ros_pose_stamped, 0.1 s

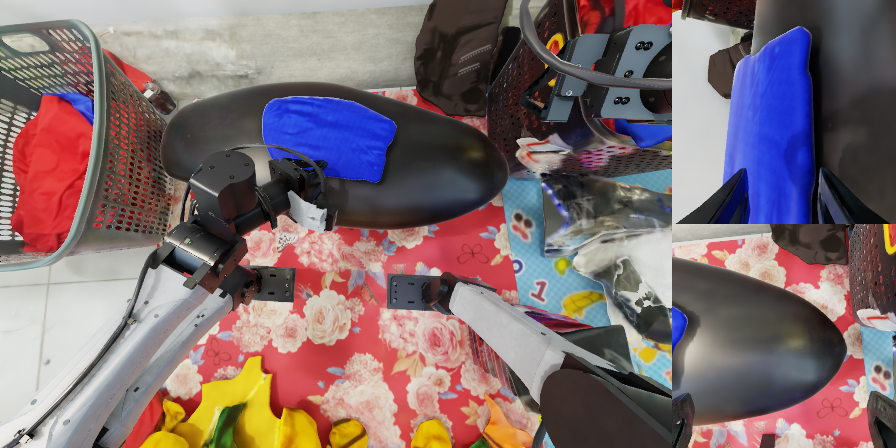R 275 -257 492, 46 1 -89, 2 -100 -1, 98. L 226 52 323, 59 -65 -48, -59 5 -81, 40. Camera 77 8 738, 13 2 -99, 5 -100 -1
right_pose: {position: {x: 0.2755, y: -0.2573, z: 0.4916}, orientation: {x: -0.971, y: -0.009, z: -0.238, w: 0.005}}
right_gripper: {position: 0.0982}
left_pose: {position: {x: 0.2261, y: 0.0517, z: 0.3233}, orientation: {x: -0.468, y: 0.721, z: -0.505, w: 0.084}}
left_gripper: {position: 0.0403}

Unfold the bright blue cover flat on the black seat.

left_pose: {position: {x: 0.2198, y: 0.0687, z: 0.3789}, orientation: {x: -0.574, y: 0.661, z: -0.480, w: 0.061}}
left_gripper: {position: 0.0404}
